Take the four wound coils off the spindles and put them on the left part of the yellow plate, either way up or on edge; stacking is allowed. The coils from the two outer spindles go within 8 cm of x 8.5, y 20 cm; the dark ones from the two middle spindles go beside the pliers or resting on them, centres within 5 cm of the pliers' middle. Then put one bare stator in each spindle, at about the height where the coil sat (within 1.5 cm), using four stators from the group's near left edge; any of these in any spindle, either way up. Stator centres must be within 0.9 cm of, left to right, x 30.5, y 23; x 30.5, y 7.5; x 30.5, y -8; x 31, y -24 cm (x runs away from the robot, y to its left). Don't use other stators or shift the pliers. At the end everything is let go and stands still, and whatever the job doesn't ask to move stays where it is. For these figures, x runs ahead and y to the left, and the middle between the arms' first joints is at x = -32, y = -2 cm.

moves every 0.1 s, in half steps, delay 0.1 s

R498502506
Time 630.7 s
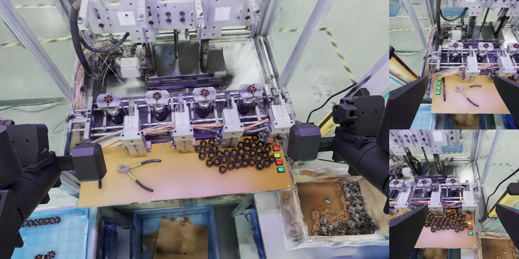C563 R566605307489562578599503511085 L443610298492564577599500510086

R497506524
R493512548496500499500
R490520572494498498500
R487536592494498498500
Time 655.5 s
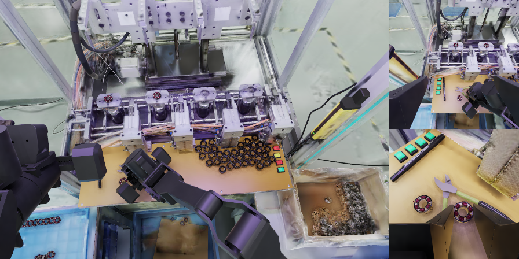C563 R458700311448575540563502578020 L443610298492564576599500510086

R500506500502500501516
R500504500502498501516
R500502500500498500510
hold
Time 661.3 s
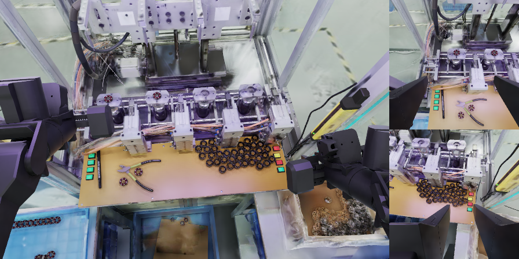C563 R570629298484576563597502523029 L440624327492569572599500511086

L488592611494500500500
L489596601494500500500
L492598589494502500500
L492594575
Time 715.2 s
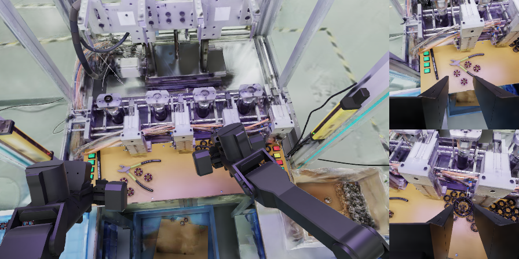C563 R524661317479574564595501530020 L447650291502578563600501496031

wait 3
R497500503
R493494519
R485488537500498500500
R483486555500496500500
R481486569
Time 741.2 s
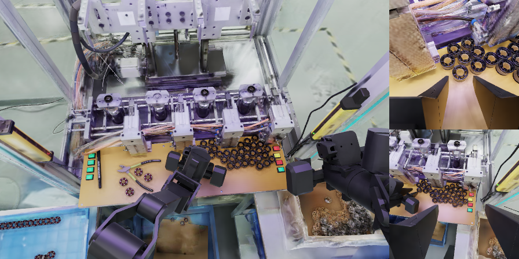C563 R570630297483575563597502524059 L512699324523567570595500469031

L504524509
L504520509
L505514512
L508504515
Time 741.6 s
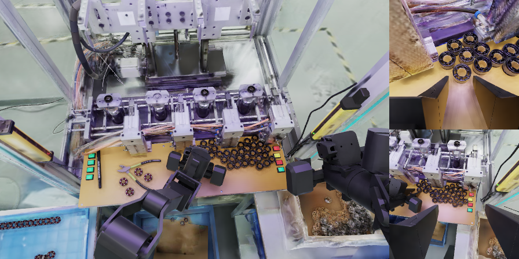C563 R570630297483575563597502524059 L513703326523567570595500469031

L506500516502502501500
L504500509
L503498505
L504500501500500500494
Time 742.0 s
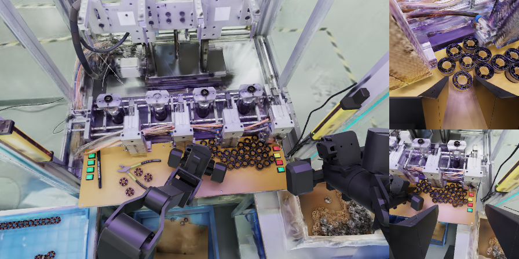C563 R570630297483575564597502524059 L513703328523567571595501468031

L502502501500500500494
L502502499500502500488
L500502500500500500488
L500500500500500500494
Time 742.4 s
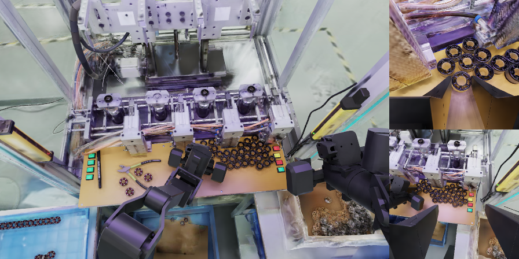C563 R570630297483575564597502524059 L514703328523567571595501468022

L498498499500500500488
L500488500500500500494
L499478498498500499494
L501480498500500500494
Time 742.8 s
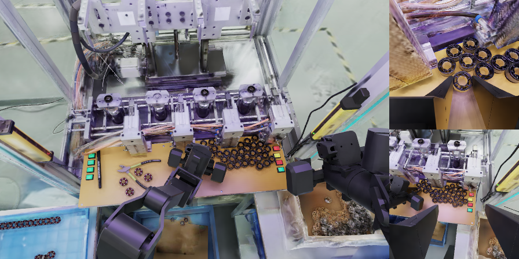C563 R570630297483575564597502524059 L513701328523567570595501468021

L501478498501500498504
L500476494
L500470494500502500500
L502468492
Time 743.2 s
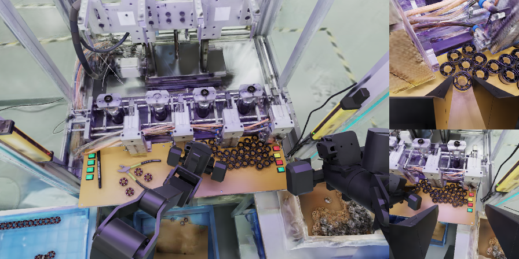C563 R570630297483575564597502524059 L513697327523567570595500468021

L500468492
L500468494
L502468494
L504472495
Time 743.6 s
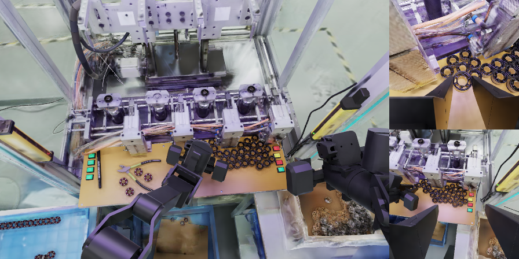C563 R570630297483575564597502524059 L514691326524567570595500467021

L507470498
L506468500502502501500
L506466502
L506468500
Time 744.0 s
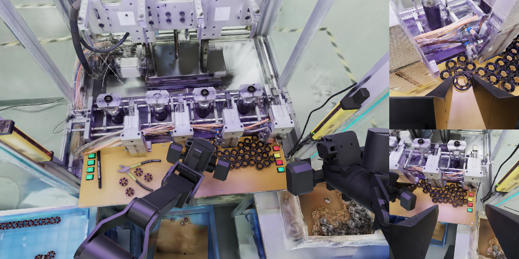C563 R570630297483575564597502524059 L515685325524567570594501467021

L508466500
L506468500
L504478501
L504480501500502500500
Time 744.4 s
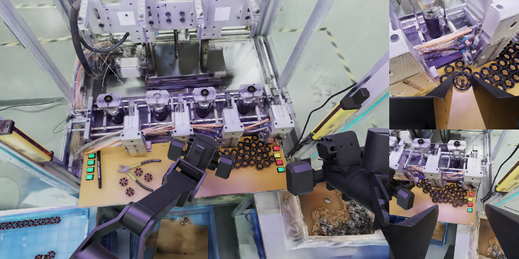C563 R570630297483575564597502524059 L516680325524567570594501466021

L506474500
L506468500
L508466502
L508468500
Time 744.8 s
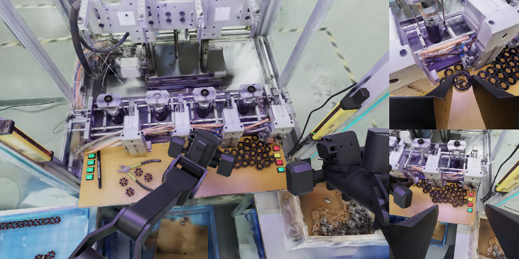C563 R570630297483575564597502524059 L517675325525568569594501466021

L506466500
L506468500501502498500
L504480501
L506478502
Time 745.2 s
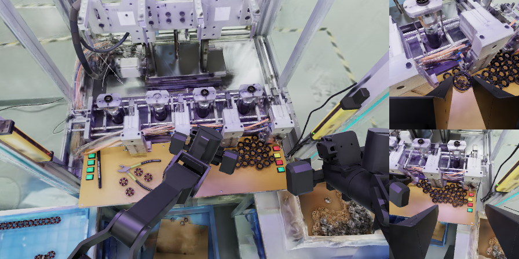C563 R570630297483575564597502524059 L518670326526567569594500465021

L506474500
L508468500
L506466502
L506466502
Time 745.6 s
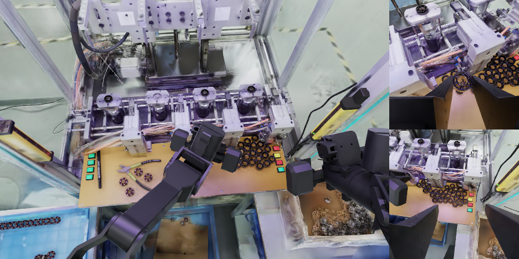C563 R570630297483575564597502524059 L519665326526567569593500464021

L506468500502502501500
L506466500
L504478501
L501490502
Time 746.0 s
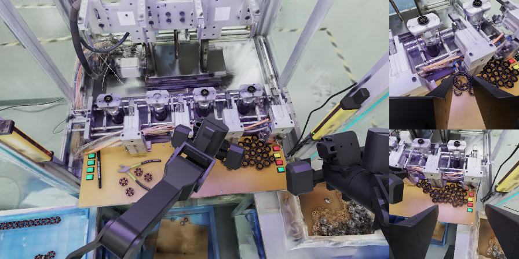C563 R570630297483575564597502524059 L520659326527567569593500464021

hold
hold
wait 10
L489500509
L464498540498494501500
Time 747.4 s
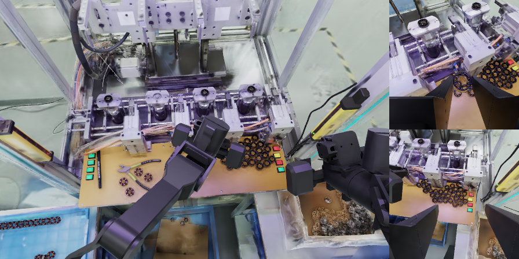C563 R570630297483575564597502524059 L519659328526567569593501464021

L426494579495486503500
L392494605493482502500
L363496614493480504500
L348496605493480502500
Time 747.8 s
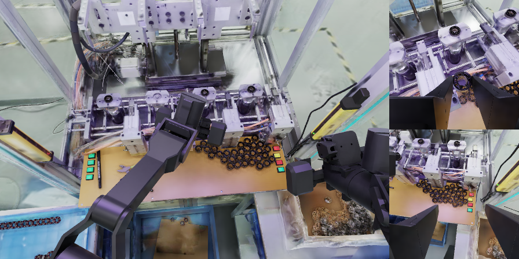C563 R570630297483575564597502524059 L500659345518570569597501475021

L351496589493480502500
L375500563494484500500
L420498536498492501500
L472500513
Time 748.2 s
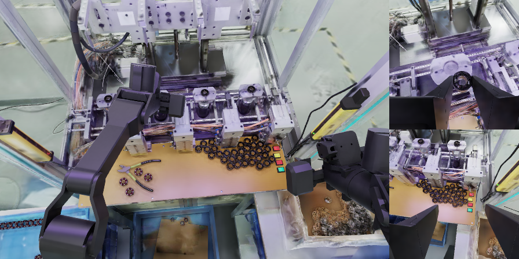C563 R570630297483575564597502524059 L475658359509573568599501486021

L497502503
L504502499
hold
hold
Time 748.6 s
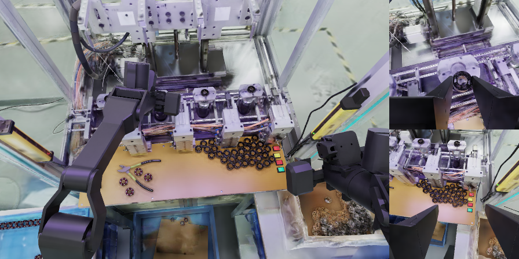C563 R570630297483575564597502524059 L475659359509573568599501485021

hold
L500504506511500497500
L500504515524500494500
L498510516530500496500
L500508516530498496500
L502508521528500495500
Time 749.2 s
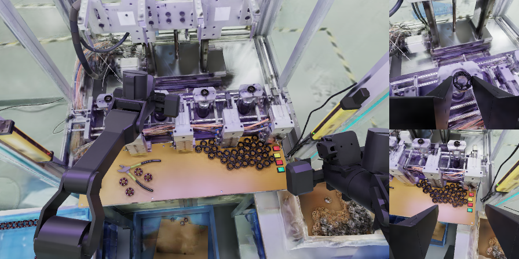C563 R570630297483575564597502524059 L475660362512559580599501485021

L505510526526500495500
L503514526524500496500
L502512515513500497500
L500514506
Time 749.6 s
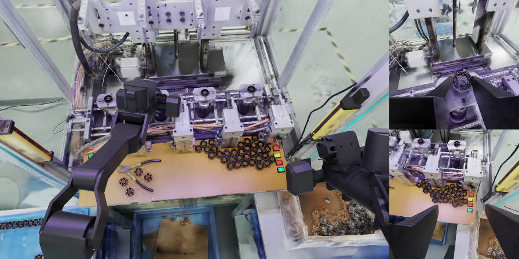C563 R570630297483575564597501524059 L476663367513546588599500485021

L499518502
L502518501
L498518499
L497512495
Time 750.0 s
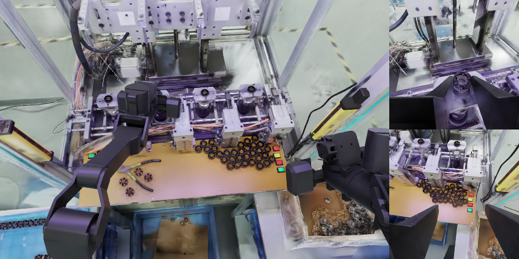C563 R570630297483575564597501524059 L476664368513545588599500485021

L498512491
L499512489
L497512487493500502500
L498512491481500503500
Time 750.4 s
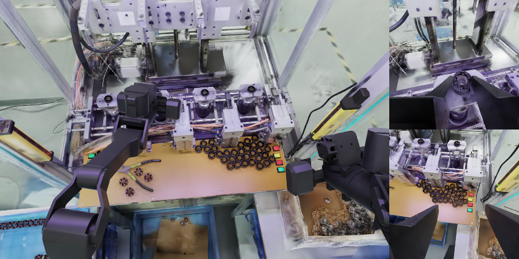C563 R570630297483575564597501524059 L476665366513545588599500485021

L501510496469500506500
L500508500465500505500
L500508500467500506500
L502504501479500502516
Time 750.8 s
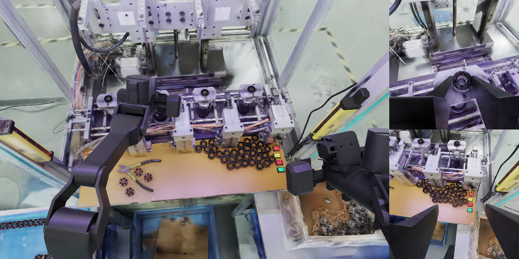C563 R570630297483575564597501524059 L476665366511562577599500485021

L501506498489500503516
L499504498496500501511
L499496502
L499490502
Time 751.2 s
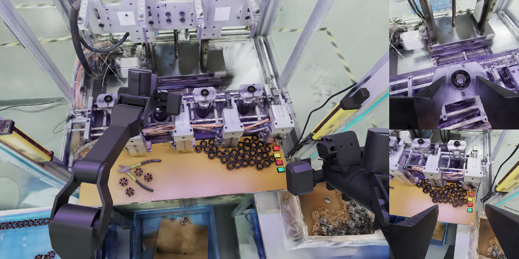C563 R570630297483575564597501524059 L476666366511567574599500485037

L500486500
L498482491496500501522
L498478485493500502522
L499476481491500502512
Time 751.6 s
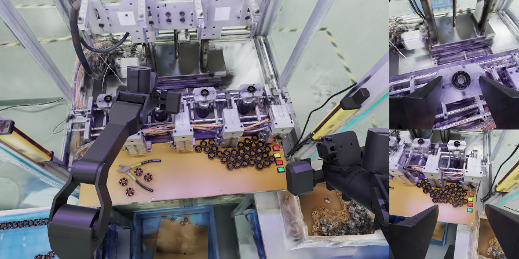C563 R570630297483575564597501524059 L475663365511569572599500485062

L499476481491500502500
L499476481492500500500
L499476481494500500500
L500484485
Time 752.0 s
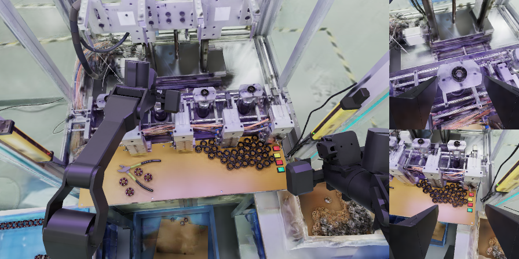C563 R570630297483575564597501524059 L475658361510573568599500485060

L498492493
hold
hold
hold
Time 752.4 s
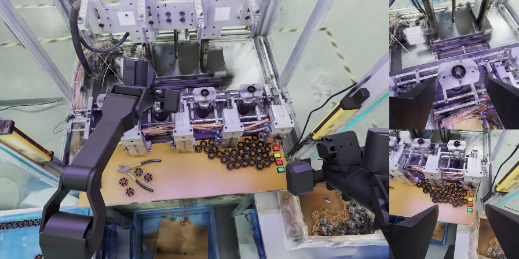C563 R570630297483575564597501524059 L475657360510573568599500485060

hold
L497498495
L487490486498500501500
L473482472
L461472454498496501500
L455466436
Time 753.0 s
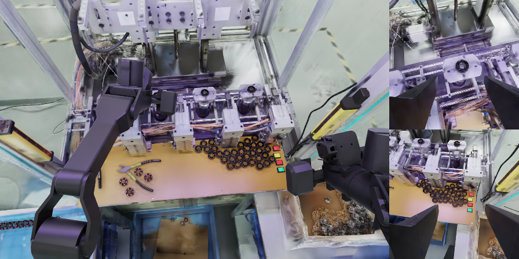C563 R570630297483575564597501524059 L469653353508574567599501487060

L449464424498496501500
L446470408496496501500
L444476395496494501500
L445484385496494501500
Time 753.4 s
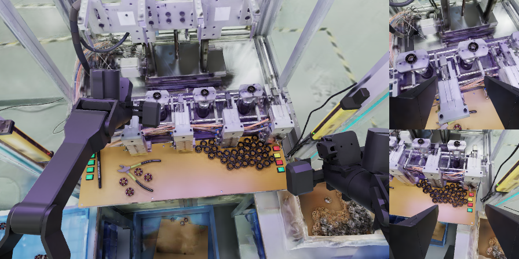C563 R570630297483575564597501524059 L460646337506575566599501489060

L450490380496496501500
L456500380496496501500
L463510380
L469520386496496499500
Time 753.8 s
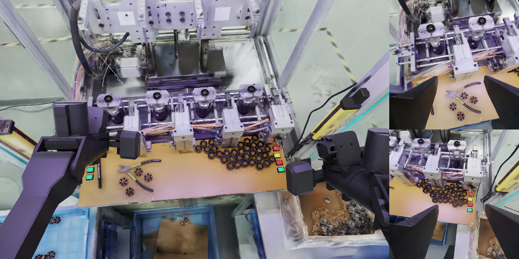C563 R570630297483575564597501524059 L451645313504577564600501493060

L477524396496496499500
L481524412
L487526428498498501500
L492520446
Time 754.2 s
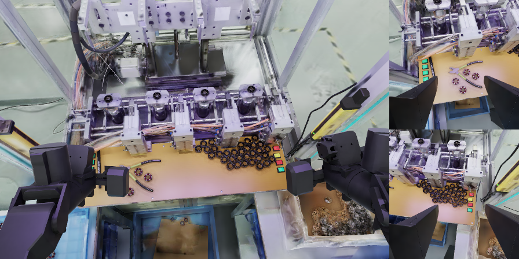C563 R570630297483575564597501524059 L447649295503578563600500495060

L496512468
L497506487
hold
hold
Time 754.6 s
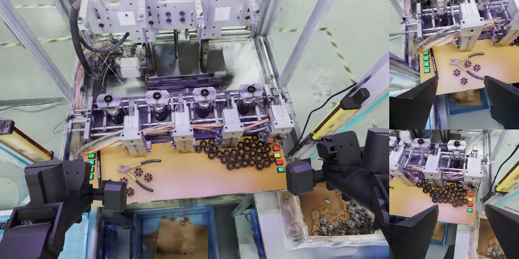C563 R570630297483575564597501524059 L447650291503578562600501495060

hold
hold
hold
hold
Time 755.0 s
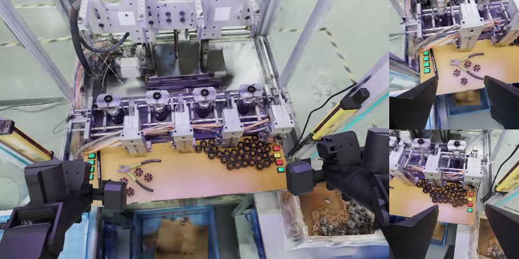C563 R570630297483575564597501524059 L447650291503578562600501495060

hold
hold
hold
hold
